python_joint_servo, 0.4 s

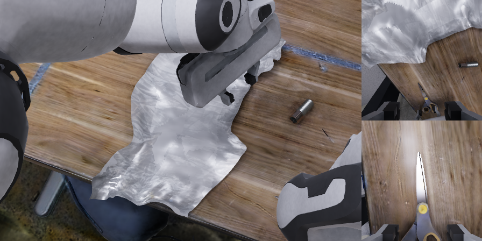R joints 12 14 -2 -155 1 170 -28, 392 -187 64, 1 0 -100, 99 -14 1, 50. L joints -5 8 -13 -128 -28 129 -17, 481 39 225, -17 -36 -91, 89 -45 1, 45. Camera 51 -12 889, 44 16 -88, 34 -94 0
right.servo_j([0.202, 0.245, -0.031, -2.711, 0.017, 2.963, -0.495])
right.gripper.move(0.050)
left.servo_j([-0.092, 0.142, -0.222, -2.233, -0.496, 2.249, -0.294])
left.gripper.move(0.045)

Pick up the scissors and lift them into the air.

right.servo_j([0.193, 0.286, -0.021, -2.691, 0.020, 2.975, -0.522])
left.servo_j([-0.098, 0.171, -0.229, -2.223, -0.527, 2.268, -0.307])
